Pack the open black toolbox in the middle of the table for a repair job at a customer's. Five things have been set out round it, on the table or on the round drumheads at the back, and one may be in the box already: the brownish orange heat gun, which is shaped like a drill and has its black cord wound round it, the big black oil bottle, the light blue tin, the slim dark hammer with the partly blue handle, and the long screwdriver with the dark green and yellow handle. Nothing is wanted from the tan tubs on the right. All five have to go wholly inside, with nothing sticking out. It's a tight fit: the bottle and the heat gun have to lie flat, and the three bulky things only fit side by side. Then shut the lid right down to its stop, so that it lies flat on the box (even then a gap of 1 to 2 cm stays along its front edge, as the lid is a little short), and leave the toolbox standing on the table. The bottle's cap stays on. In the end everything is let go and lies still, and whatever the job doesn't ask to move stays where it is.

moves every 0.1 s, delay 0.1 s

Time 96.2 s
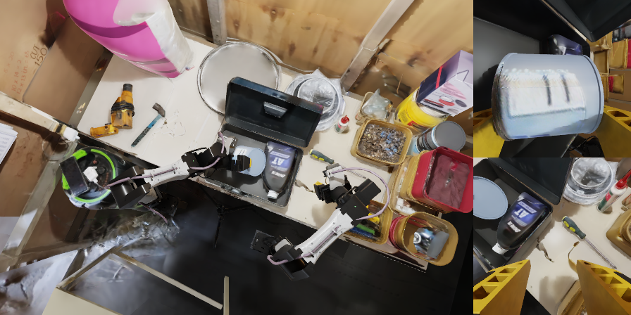C580 R586799284481582554594499533057 L513828305580559508560423476094

L497507499
L502499501
L505494503
L505494503
L505494503
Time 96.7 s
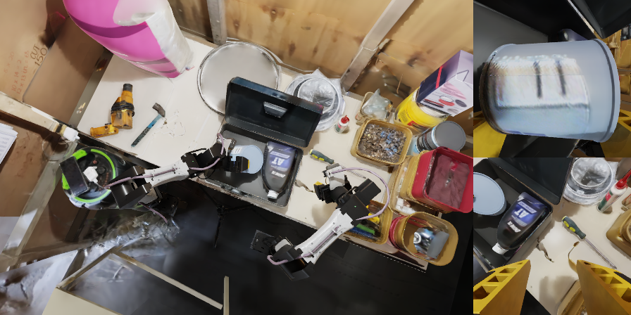C580 R586799284481582554594499533057 L511831304577563507563425478095

L504494503
L503494503
L501494502
L499493502
L497491502
L495490502
L495489501
L494487501
L492485502502501497500
L493485503502500497500
L497485504502500497500
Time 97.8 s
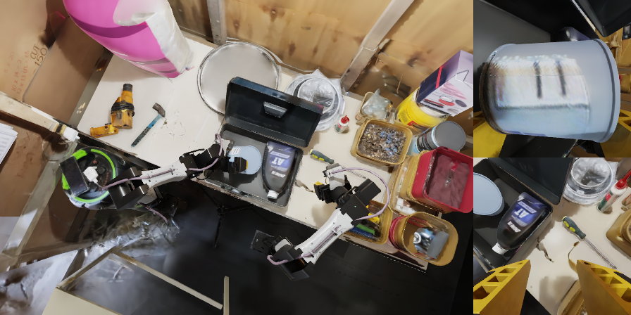C580 R586799284481582554594499533057 L509831303577564507564426479095

L499487505502500497500
L500486505502500496500
L500486505502501496500
L500487505502500497500
L501487505502500496500
